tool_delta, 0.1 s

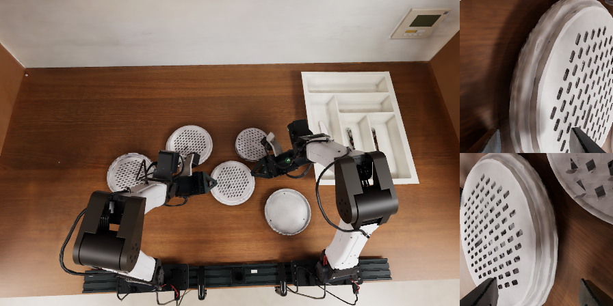R 109 893 276, -74 67 -12, 60 72 35, 48. L -49 904 238, 70 69 20, 70 -71 -2, 41. Camera 931, 2 93 36, 100 -2 0

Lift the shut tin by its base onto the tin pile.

R491500506500498501499 L503503496498501503501
